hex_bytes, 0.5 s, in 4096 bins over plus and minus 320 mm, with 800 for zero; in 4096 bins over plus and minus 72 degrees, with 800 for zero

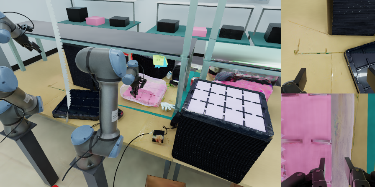R -40 789 1087, 5 99 13, -38 14 -91, 30. L -773 440 1155, 19 86 47, 92 1 -39, 87. Camera 877, 0 58 81, 100 0 0

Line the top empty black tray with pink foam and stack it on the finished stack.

7FF7EE8737FE80480EA9480080080080080080000C
